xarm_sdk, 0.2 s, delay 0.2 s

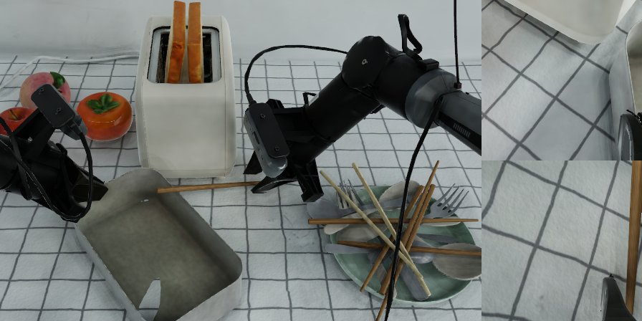R 495 -8 37, 9 55 -83, 89 33 31, 23. L 452 200 56, 41 -53 -74, -79 -61 0, 2. Camera 12 30 520, 73 -2 -68, -1 -100 2
right.set_servo_cartesian([494.7, -7.8, 37.3, 159.4, -27.5, 120.4])
right.set_gripper_position(193)
left.set_servo_cartesian([452.4, 199.7, 56.3, 179.7, -42.1, -52.0])
left.set_gripper_position(18)

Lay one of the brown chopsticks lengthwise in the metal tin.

right.set_servo_cartesian([494.3, 0.0, 29.0, 159.3, -27.3, 120.9])
right.set_gripper_position(204)
left.set_servo_cartesian([452.5, 199.8, 56.3, 179.8, -42.1, -52.2])
left.set_gripper_position(0)
